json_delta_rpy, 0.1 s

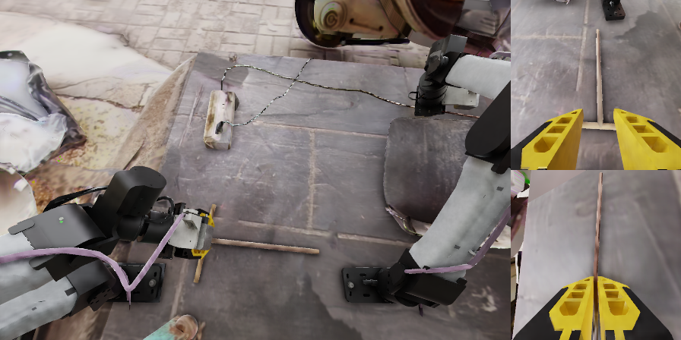R 490 -550 20, 18 -59 -78, -93 15 -33, 5. L 97 96 75, -7 -72 -69, -100 9 0, 39. Camera 54 -10 548, 39 1 -92, 1 -100 0

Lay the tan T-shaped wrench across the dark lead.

{"right": {"grip": 0.00}, "left": {"grip": 0.43}}
